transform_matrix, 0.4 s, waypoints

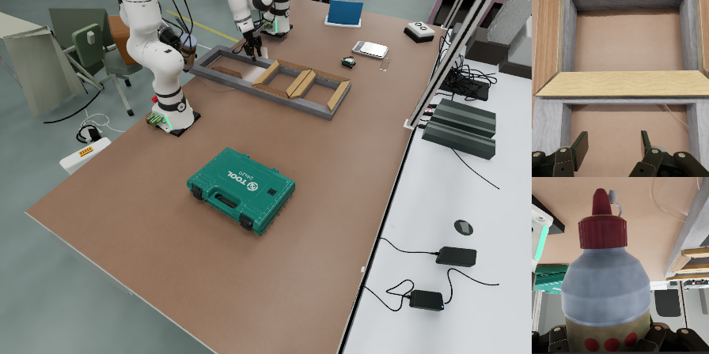R -70 -275 203, 91 -10 -41, 11 99 0, 68. L 116 34 113, 31 0 -95, 3 -100 1, 60. Camera 876 -1126 869, -31 51 -80, 86 51 -1
right matrix: -0.407 0.107 0.907 -0.070 0.045 0.994 -0.097 -0.275 -0.912 0.001 -0.410 0.203; gripper: 0.068
left matrix: 0.951 0.031 0.309 0.116 0.033 -0.999 -0.001 0.034 0.309 0.011 -0.951 0.113; gripper: 0.060

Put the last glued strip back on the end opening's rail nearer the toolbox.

right gripper: 0.030
left matrix: 0.951 0.034 0.306 -0.027 0.034 -0.999 0.005 -0.013 0.306 0.006 -0.952 0.108
